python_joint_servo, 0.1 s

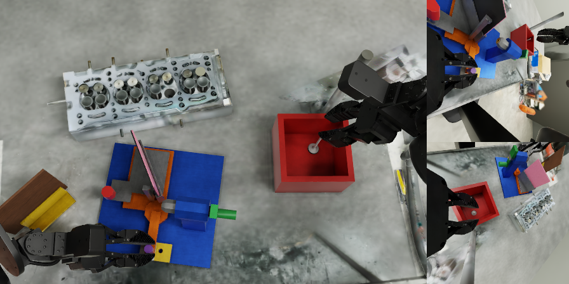R joints -40 -62 29 -124 -22 74 59, 449 -246 148, 23 41 -88, 88 -47 1, 33. L joints -81 87 -116 -129 34 3 -36, 252 144 56, -4 -75 -66, -100 5 0, 17. Camera 156 16 993, 32 -3 -95, -9 -100 0
right.servo_j([-0.699, -1.082, 0.514, -2.172, -0.381, 1.291, 1.037])
right.gripper.move(0.033)
left.servo_j([-1.411, 1.511, -2.022, -2.252, 0.600, 0.056, -0.630])
left.gripper.move(0.017)

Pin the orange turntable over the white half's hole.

right.gripper.move(0.034)
left.servo_j([-1.407, 1.510, -2.026, -2.244, 0.596, 0.049, -0.628])
left.gripper.move(0.034)
